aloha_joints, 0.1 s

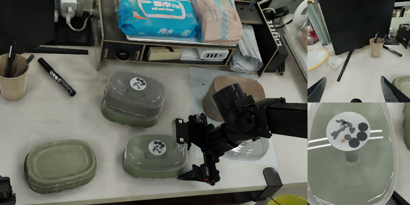R joints 19 102 55 -25 -27 -58, 307 -111 19, 8 52 -85, 99 -14 1, 83. L joints 1 2 1 -5 -6 2, 244 328 142, 98 13 -13, 12 -99 -4, 88. Camera -105 192 772, 59 -27 -76, -17 -96 21
[0.013, 0.027, 0.016, -0.084, -0.109, 0.040, 1.00, 0.331, 1.775, 0.959, -0.433, -0.472, -1.015, 0.94]

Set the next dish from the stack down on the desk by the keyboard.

[0.013, 0.027, 0.016, -0.084, -0.109, 0.040, 1.00, 0.332, 1.788, 0.953, -0.428, -0.459, -1.018, 1.00]
